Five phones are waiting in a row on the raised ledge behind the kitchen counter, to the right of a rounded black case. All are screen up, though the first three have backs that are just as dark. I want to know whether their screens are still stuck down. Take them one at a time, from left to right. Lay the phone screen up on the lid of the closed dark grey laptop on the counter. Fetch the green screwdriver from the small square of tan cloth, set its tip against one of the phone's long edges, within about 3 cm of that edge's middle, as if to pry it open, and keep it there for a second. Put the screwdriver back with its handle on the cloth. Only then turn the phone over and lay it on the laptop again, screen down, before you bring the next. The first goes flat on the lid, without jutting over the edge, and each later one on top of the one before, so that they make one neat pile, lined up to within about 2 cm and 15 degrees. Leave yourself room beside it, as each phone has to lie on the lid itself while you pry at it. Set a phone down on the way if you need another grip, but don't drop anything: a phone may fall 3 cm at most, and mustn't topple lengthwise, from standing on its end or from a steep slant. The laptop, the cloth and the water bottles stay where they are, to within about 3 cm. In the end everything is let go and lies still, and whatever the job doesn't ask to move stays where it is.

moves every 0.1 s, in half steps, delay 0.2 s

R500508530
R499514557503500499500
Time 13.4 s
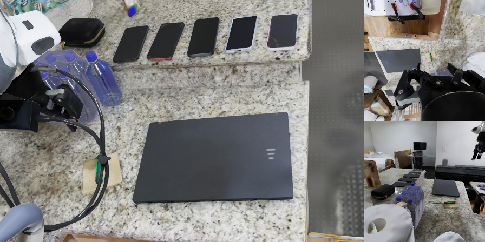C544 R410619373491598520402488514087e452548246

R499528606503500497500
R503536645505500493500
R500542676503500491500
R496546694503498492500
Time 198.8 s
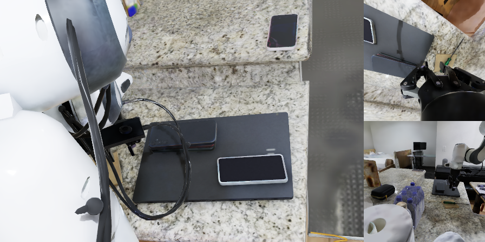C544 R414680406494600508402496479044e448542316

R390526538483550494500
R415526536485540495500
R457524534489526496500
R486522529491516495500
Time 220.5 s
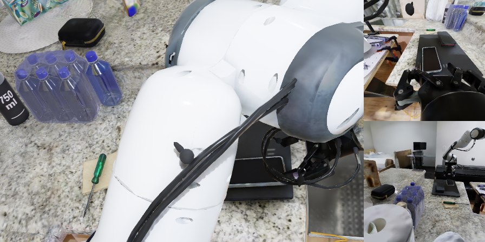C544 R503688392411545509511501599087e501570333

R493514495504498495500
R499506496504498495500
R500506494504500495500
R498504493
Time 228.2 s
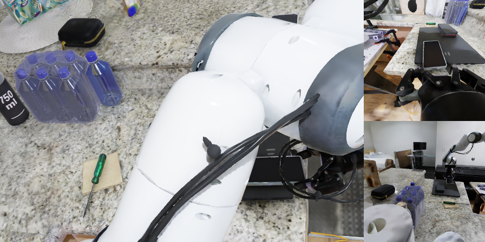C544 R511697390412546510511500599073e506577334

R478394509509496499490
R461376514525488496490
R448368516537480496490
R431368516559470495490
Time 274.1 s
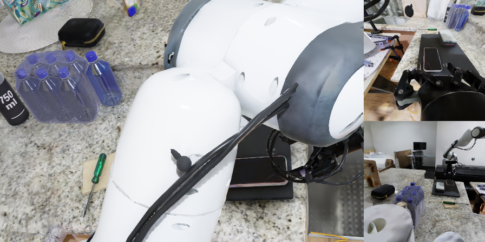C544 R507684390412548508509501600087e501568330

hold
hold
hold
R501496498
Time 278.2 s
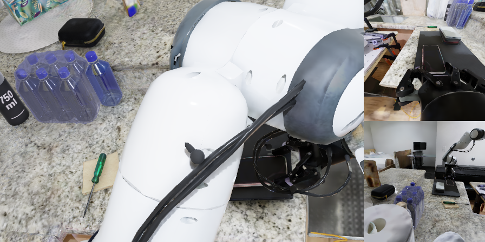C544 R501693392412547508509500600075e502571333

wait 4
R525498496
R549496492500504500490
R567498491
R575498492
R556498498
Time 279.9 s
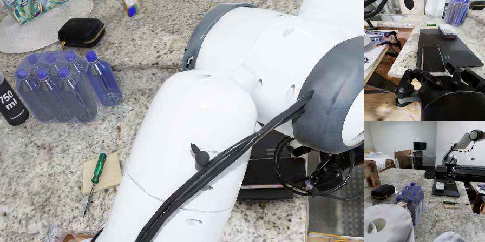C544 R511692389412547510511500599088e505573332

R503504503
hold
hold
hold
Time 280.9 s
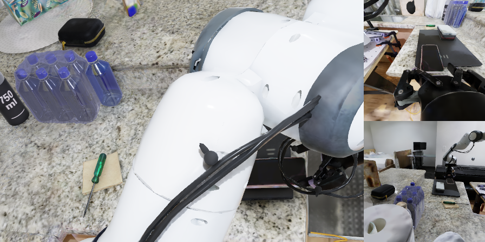C544 R511693390412546510511500599088e506575332

R503518503
R505512504
R505508504
R505508504
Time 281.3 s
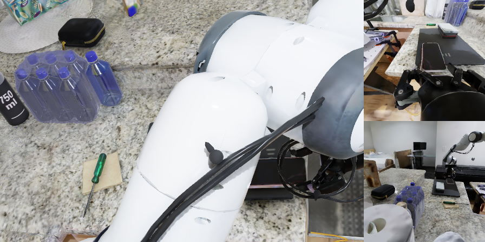C544 R511696390412546510512501599088e507576333

R503506503
R501506503
R501504503
hold
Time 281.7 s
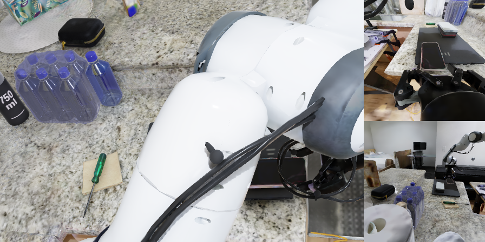C544 R511696390412547510512501599088e507577333

hold
hold
hold
hold
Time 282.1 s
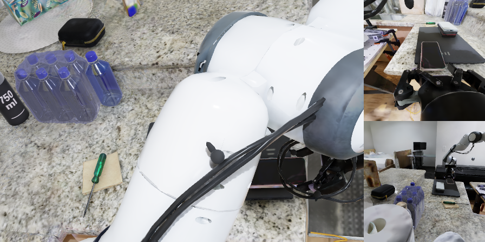C544 R512697390412547510512500599088e507577333

hold
R500500500499500502460
R498500499499500502460
R498500499499500502460
R498498499499500502460
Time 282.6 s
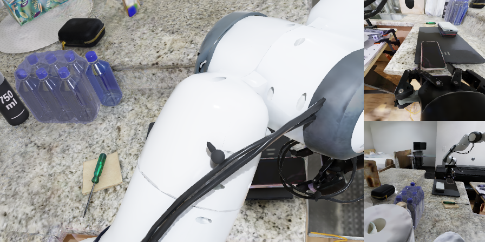C544 R512697390412547510512500599075e507577333

R498498499499500502460
R498498499499500502460
hold
hold
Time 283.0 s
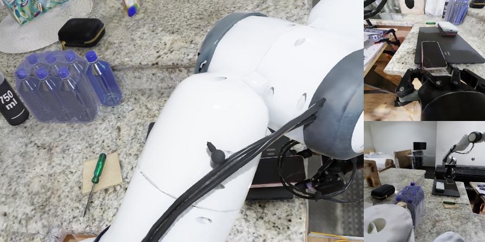C544 R512697390412547510512500599075e507577333

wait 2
R498490499
R498482499
R497462501
R496442501
R489416507504498499490
R480392510510496497490
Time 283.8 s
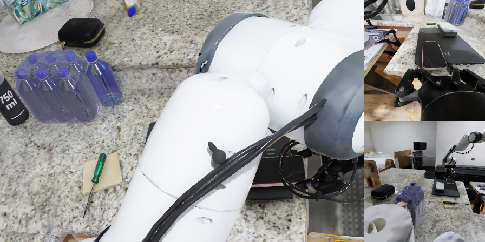C544 R511696390412546510511500599075e507577333

R464374517525488496490
R449364520538480494490
R433364523560470493490
R423366522572464493490
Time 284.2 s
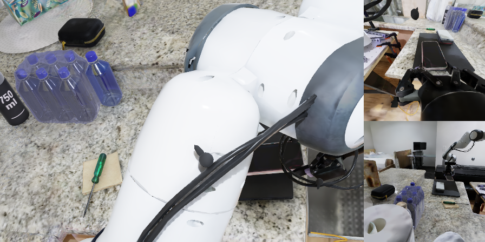C544 R510683394411545509506490599075e503571331

R412376522589458493490
R407384523600454492490
R402400525613448492490
R402412527622446491490
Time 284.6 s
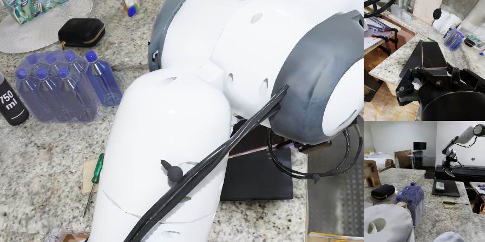C544 R499666401410543509485452586075e497562327

R398436530630442490490
R400456533635442490490
R401476536637444488490
R405488537640444487490
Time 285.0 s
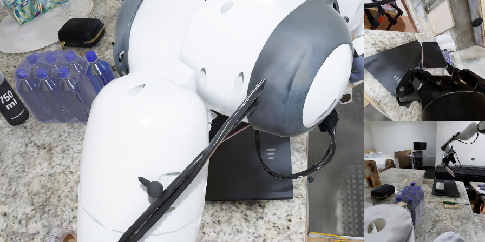C544 R485656408408539508465412533075e492557325

R407494537640446487490
R411496537640448487490
R417498537634452487490
R422502536629456489490
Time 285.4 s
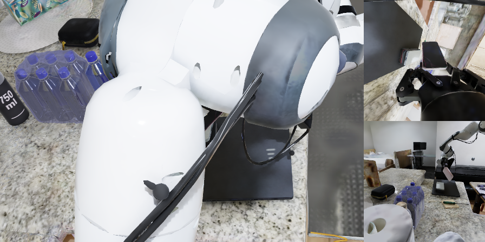C544 R473655414407537508463413467075e490556326

R429508533618460490490
R436512531610464489490
R446516528594470490490
R454516524581474492490
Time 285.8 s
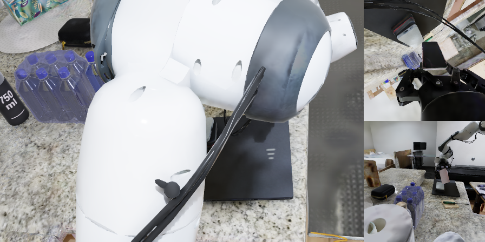C544 R460655420406534508477459412075e489557328

R464514517561482494490
R475512512547488493490
R484508509530494493490
R492504506517498493490
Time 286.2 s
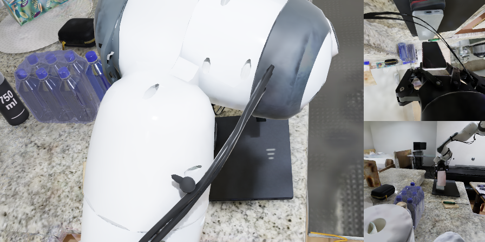C544 R454657424406533509488492401075e489558329

R495502502510500495490
R497500503506500494490
R497500501506500496490
R497500501506502496490
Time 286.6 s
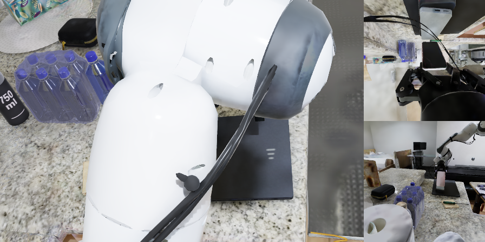C544 R453657424406533509490497401075e489559330

R496500501504502495490
R496500499
R496498494
R496498492
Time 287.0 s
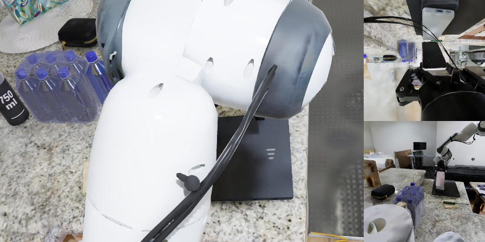C544 R453658425406533510489499401075e489559330

R498496493
R499496496
hold
hold
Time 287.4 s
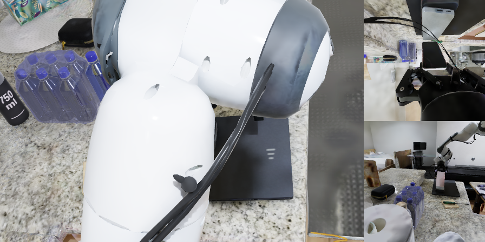C544 R453657424407534510489500401075e489558329

hold
hold
hold
hold
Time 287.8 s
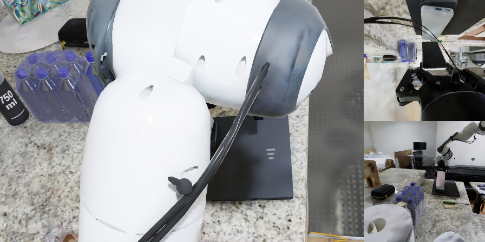C544 R453657424407535510489500401075e488557329

R501516503
R503532503
R509538503499500497490
R516542501500498494490
R525546500500498487490
R530552500500496483490
R534562499498496476490
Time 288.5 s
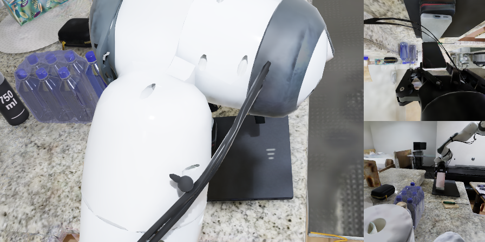C544 R454660424408536511487499401076e488558329

R533570497498494474490
R528574497497494472490
R525576496497494472490
R520576496497494473490
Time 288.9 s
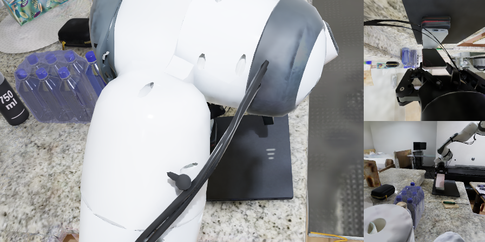C544 R459667424412546512487500401076e488558330

R515572493496494475490
R511562493494494481490
R509556493495496483490
R507552492494496485490
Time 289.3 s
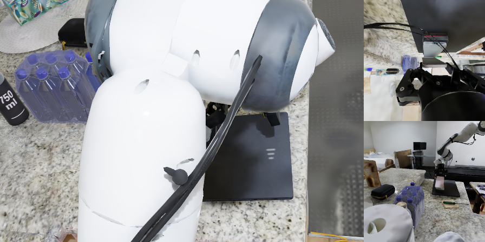C544 R461673424417554512487501401076e487558331

R507550492494496487490
R505546493494496487490
R505544493494494487490
R503546492494494487490
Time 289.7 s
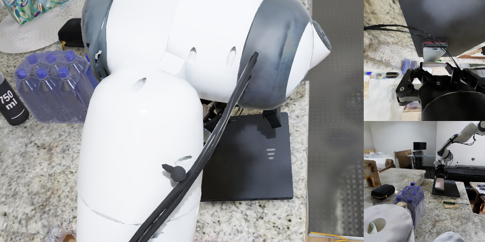C544 R462677424420559512487501401075e486558332

R503546492493496489490
R503542492494496492490
R503536492494496494490
R503530492494496494490
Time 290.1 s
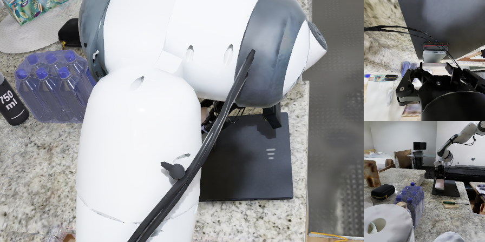C544 R462680424423562511487502401075e485558332

R505528493495496496490
R504526495495496496490
R504524495495496496490
R504522495495496496490
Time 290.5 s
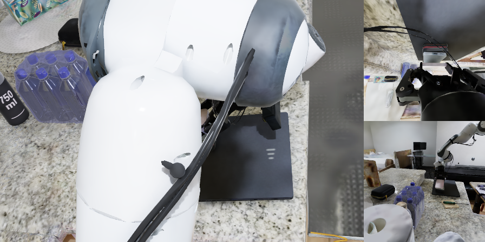C544 R462681424423563511487502401075e485558333

R503516499
R501508503
R502502505
R500498506
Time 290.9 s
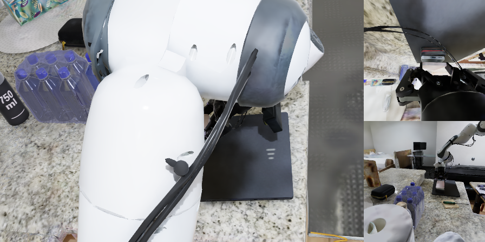C544 R462684423424565508489500401075e485559334

R500494506
R501494504
R501494504
R499494502
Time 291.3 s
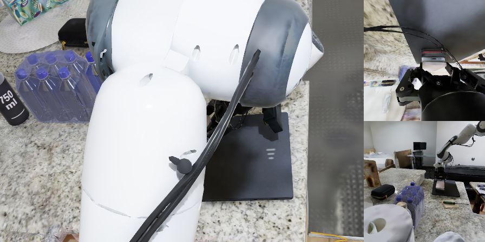C544 R462685423424565508489499401075e486560334

R499494502
R498494499
R498494499
R498494499
R498494499
R498494499499500502514
R498494499499500502512
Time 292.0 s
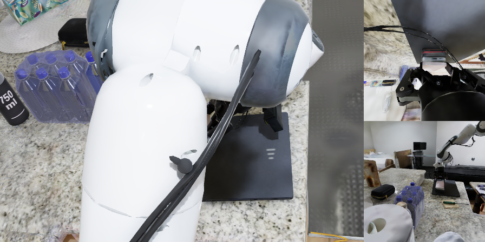C544 R462684423425565508489499401075e486560334

R496496499499500502512
R498496499499500502506
R499500497
hold
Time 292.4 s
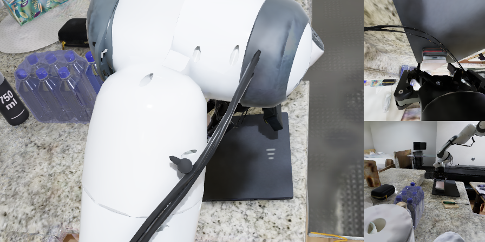C544 R462684424424565508489499401087e486560334

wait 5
R512472496
R523442495
R540402495
R553370495
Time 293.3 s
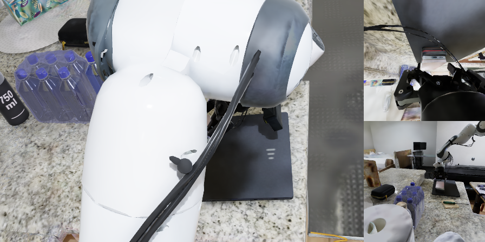C544 R462683423423564507489499401087e486559334

R551376492
R542396489
R525440488500498494500
R513476487498498493500
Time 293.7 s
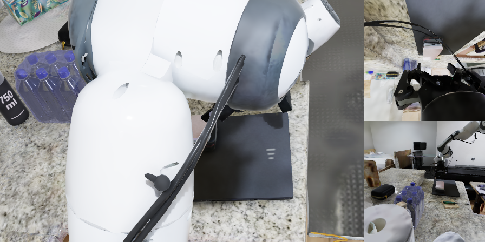C544 R469664424422562510488500401087e483554328

R506500489498496495500
R502508488497496497500
R502510488497496497500
R503510491
